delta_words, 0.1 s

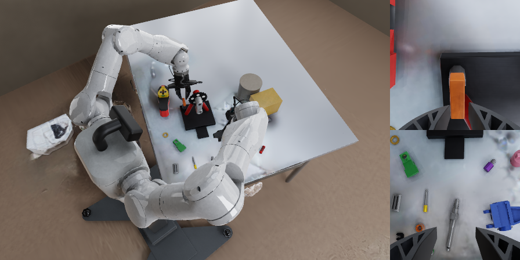R 125 906 489, -19 95 27, 96 11 27, 37. L -61 1091 838, 4 98 -21, 97 1 23, 26. Camera 1199, 0 86 51, 100 0 0

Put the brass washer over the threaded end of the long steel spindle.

R left 3 down 10 near 3 tipaway 2 cw 1 tipleft 1 close 1 L left 1 up 6 away 2 tipaway 0 open 1
